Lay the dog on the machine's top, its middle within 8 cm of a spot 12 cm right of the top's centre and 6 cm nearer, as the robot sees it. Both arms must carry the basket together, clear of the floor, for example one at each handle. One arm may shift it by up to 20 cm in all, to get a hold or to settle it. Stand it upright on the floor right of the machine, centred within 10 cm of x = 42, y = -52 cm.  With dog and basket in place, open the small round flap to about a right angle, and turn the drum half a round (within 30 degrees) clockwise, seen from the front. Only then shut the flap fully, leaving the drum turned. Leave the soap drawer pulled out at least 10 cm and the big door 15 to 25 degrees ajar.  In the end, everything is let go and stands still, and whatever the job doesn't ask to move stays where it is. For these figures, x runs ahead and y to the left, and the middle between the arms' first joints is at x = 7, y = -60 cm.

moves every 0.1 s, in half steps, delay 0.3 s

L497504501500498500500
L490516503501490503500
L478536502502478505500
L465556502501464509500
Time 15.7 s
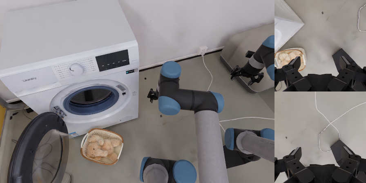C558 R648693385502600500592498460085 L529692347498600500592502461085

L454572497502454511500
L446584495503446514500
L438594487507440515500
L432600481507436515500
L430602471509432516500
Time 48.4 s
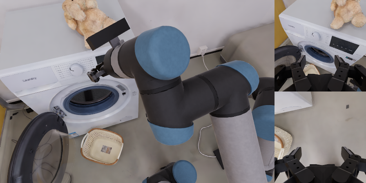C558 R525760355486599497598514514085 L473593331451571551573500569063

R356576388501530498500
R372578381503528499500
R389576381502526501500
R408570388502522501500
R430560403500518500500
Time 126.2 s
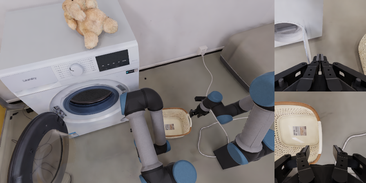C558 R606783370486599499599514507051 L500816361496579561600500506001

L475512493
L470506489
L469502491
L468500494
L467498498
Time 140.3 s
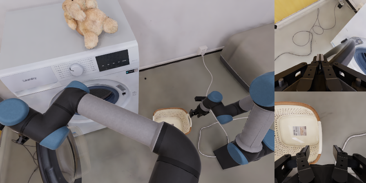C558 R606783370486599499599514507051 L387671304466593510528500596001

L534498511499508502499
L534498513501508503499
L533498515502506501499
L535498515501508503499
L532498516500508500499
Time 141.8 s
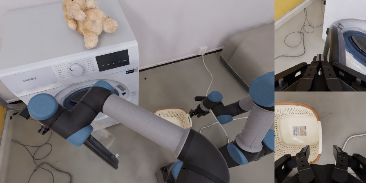C558 R606783370486599499599514507051 L406671314465592517544500590001

L524498528500508500499
L523500530501508503499
L521500529501508503499
L521500529501508503499
L518498530500508500499
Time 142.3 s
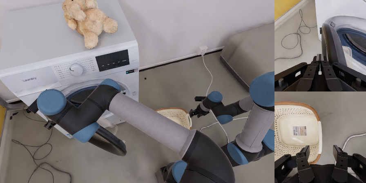C558 R606783370486599499599514507051 L411671320465592519549500587001

L517500530500508500499
L516500532502508501499
L515500529502508501499
L513500528502508501499
L510498523500506500499
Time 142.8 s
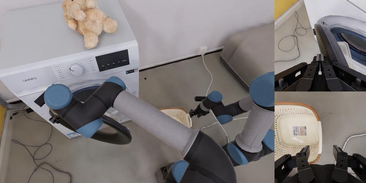C558 R606783370486599499599514507051 L414671327465591522554500584001

L509498523499506502499
L509500523
L507502522502506501499
L506500519
L505500515
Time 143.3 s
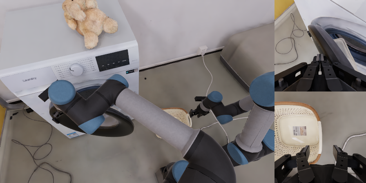C558 R606783370486599499599514507051 L416671331466591524557500582001

L503498508
L503496503
L501486496
L501476492
L500472489
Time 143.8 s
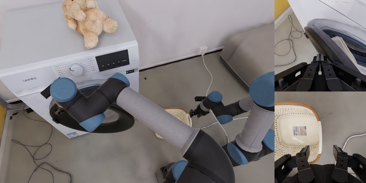C558 R606783370486599499599514507051 L417671334466591525559500581001

L501470487
L501468487
L501468487
L501468487
L501466485
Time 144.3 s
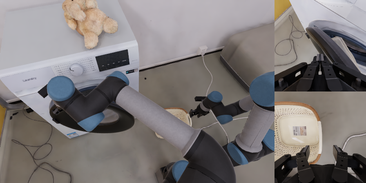C558 R606783370486599499599514507051 L417667333467591525559500581001

L501466485
L502478490
L500490494
L501494496
L501496496
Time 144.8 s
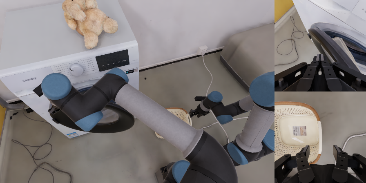C558 R606783370486599499599514507051 L417661331467591525559500581001

L501496498
L501496498
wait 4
L496500500502502501499
L487500501507504503499
L473500503515504506499
L458502503524506509499
L446500501531508514499
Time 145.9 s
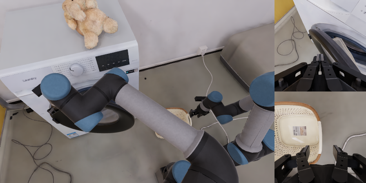C558 R606783370486599499599514507051 L417659330466590526560499580001

L438496494534512517499
L437488485536514522499
L439484475537516527499
L448480463535516531499
L458476454532516534499
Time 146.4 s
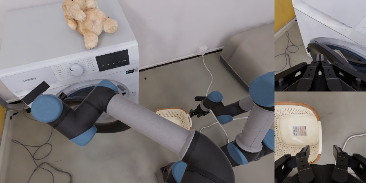C558 R606783370486599499599514507051 L406657330460578547565489575001

L469474447527516536499
L480478445523516536499
L491482445517516534499
L499488452515514529499
L502492462510510523499
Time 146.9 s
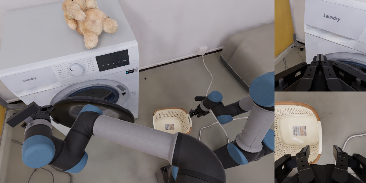C558 R606783370486599499599514507051 L397650321450551570577490563001

L502500477506506513499
L500504489
L499508497
L498508499
L497506501
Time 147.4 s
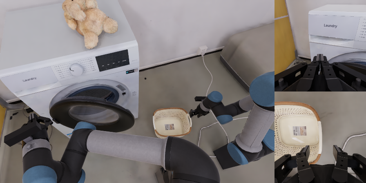C558 R606783370486599499599514507051 L397647312448534578583500555001

L497506501
L497506501
L498504499
L500504500
L491502507502500501499
L472498530509504505499
L444496558515508510499
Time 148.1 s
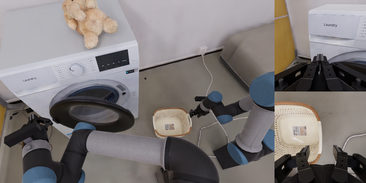C558 R606783370486599499599514507051 L396647311448534579584500555001

L428504584523514513499
L425516598527518514499
L433530603527520514499
L447540595525520514499
L464542578520518510499
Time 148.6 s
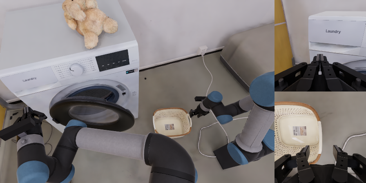C558 R606783370486599499599514507051 L386648322451523584586500550001

L483532551512514507499
L495514526506506502499
L501502509
L500498504
L502498505
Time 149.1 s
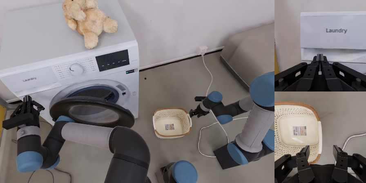C558 R606783370486599499599514507051 L377656338461506592592500539001

L502498505
L503498503
hold
hold
hold
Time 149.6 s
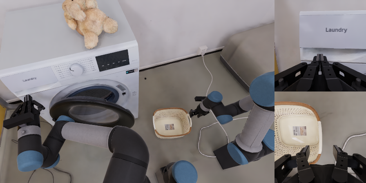C558 R606783370486599499599514507051 L377656339461505592592500539001

L499500508
L496502516
L494502521
L495504519
L495504513
L496504511
L494502511
L492502514
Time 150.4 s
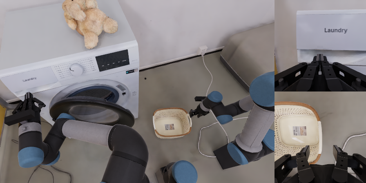C558 R606783370486599499599514507051 L376656342462505592592500539001

L493502512
L493504512
L494504511
L494504511
L495502509
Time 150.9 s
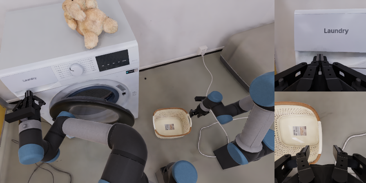C558 R606783370486599499599514507051 L376656345462505592592500539001

L495502507
L493504506
L495504507
L495504507
L496504505
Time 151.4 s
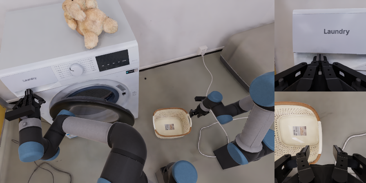C558 R606783370486599499599514507051 L375656347462505592592500539001

L496500505
L496498505
L497494503
L497494501
L498494499
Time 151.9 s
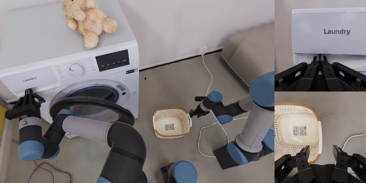C558 R606783370486599499599514507051 L375656348462505592592500539001

L498494499
L498494499
L498494499
L498494499
L498494499
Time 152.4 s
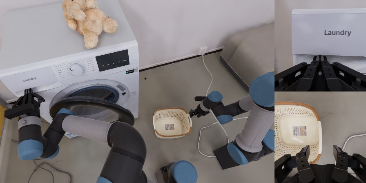C558 R606783370486599499599514507051 L374656348462505592592500538001

L500494500
L500494500
L500494500
L500494500
L500500500
L500500500500500500499
hold
L500506500
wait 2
